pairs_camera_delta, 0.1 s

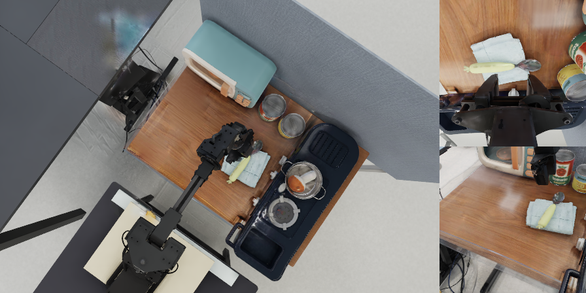R 61 9 812, 25 22 94, 61 -79 2, 43. Camera 920, 0 -6 -100

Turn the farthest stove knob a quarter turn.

position x=-22 y=-8 z=-10 rotation rx=+0.5 ry=-3.2 rz=-1.4 grip=+1
